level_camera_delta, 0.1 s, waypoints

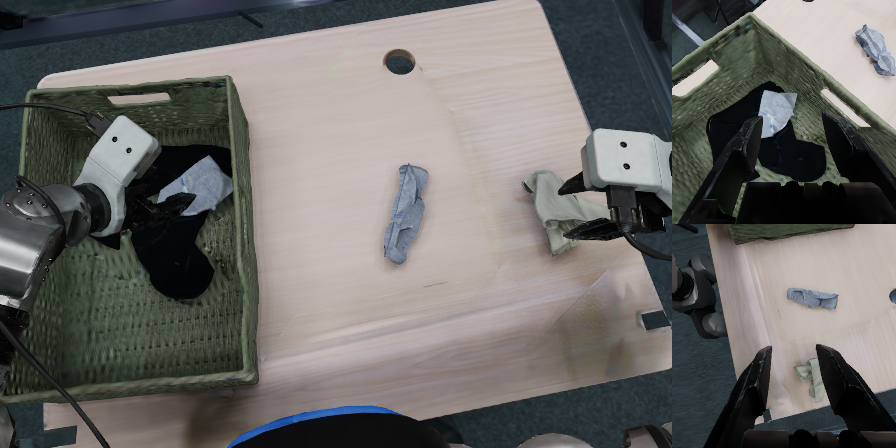R 233 521 201, -56 83 3, 6 1 100, 40. L -194 597 264, 44 72 54, 78 -1 -62, 56. Camera 734, 0 94 34, 100 0 0

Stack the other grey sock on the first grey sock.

R500499500500500500501 L511545515500499500500
